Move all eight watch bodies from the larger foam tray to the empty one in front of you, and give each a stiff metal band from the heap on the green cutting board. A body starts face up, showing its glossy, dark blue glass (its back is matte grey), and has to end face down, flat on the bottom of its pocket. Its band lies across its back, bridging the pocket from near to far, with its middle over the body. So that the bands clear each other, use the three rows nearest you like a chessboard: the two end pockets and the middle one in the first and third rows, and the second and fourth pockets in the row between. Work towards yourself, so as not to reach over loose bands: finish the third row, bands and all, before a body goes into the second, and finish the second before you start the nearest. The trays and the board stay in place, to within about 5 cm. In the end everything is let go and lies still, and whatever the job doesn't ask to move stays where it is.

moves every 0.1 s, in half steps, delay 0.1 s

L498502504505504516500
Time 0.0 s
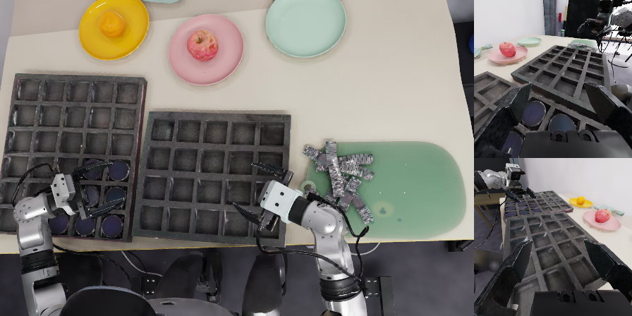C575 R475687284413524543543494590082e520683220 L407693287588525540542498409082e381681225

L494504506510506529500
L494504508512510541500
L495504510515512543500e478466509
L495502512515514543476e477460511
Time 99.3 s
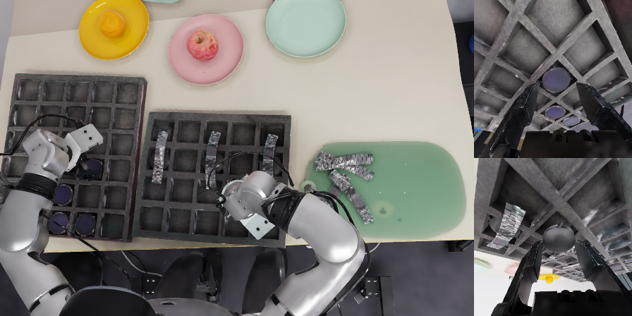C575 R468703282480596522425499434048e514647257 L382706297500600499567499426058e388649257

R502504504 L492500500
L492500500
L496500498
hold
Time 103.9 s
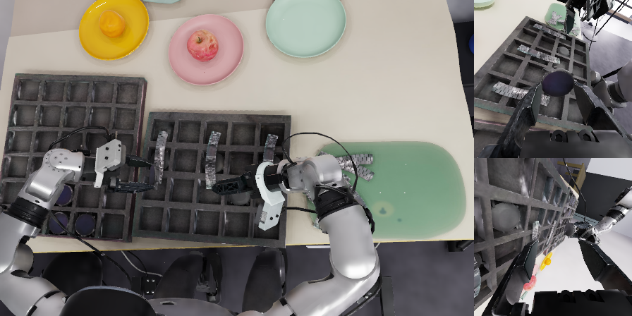C575 R464688284411546495457414473064e520652251 L430690288584554499514475404047e380653247

R494476508484504529500 L570460496520508463490
R494482508487502523500 L558462497516508469490
R496486508487502523500 L552462497518506469490
R496486506485502523500 L548464497518506469490
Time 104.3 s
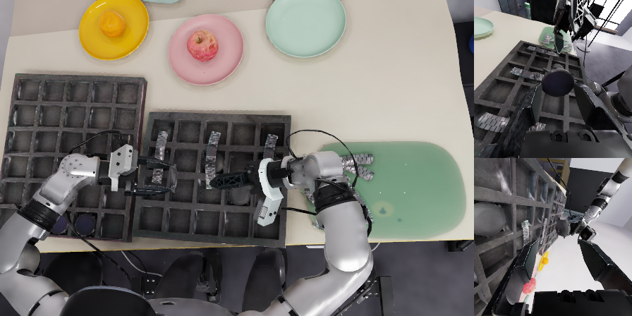C575 R463685285406532493470407481064e518655253 L439688287592540500508480402047e380657247

R498486506485502523500 L548466495518506467490
R498488504485502521500 L540464500518504469490
R498492504487500519500 L532466500516504471490
R496492504487500517500 L528468500516504473490
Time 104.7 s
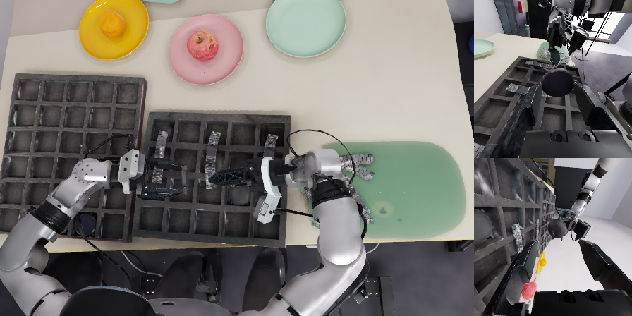C575 R461683285402518491483402490064e516657255 L447686286597525499503486401047e381661248

R498494504489500513500 L522472503515502475490
R500494504492502508500 L514474503513500483490
R498494502493500512500 L514476503513502481490
R494494502491500517500 L516476501515502477490
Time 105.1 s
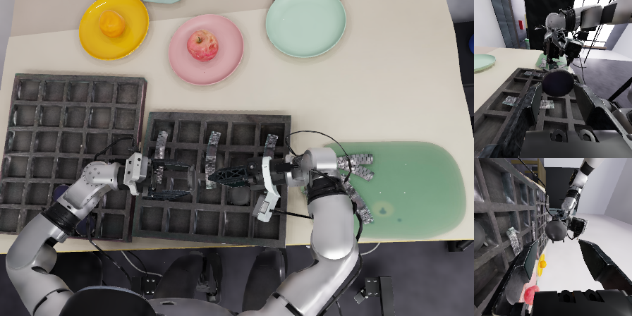C575 R461682285401510490490401496064e513659257 L450685286599515500501491400047e383665248

R492496502487498519500 L518478501516502473490
R496496504491500513500 L512478501515500479490
R500500502494500504500 L506478504511500487490
R504496504 L500480504508500494490
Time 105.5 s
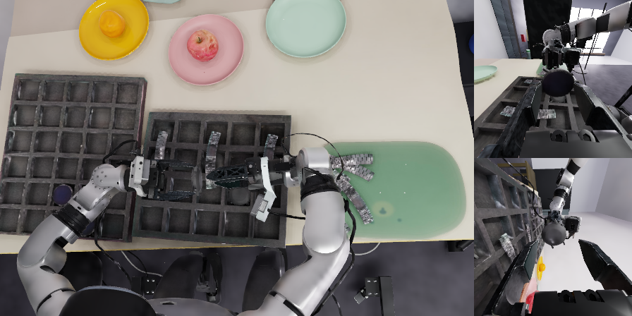C575 R460682285401501489499400502064e511661258 L452684285600504500500496400047e385668248

L500482502506502496490
L502482502506502496490
R498496502 L502482500506502496490
R498496502 L502486500504500496490
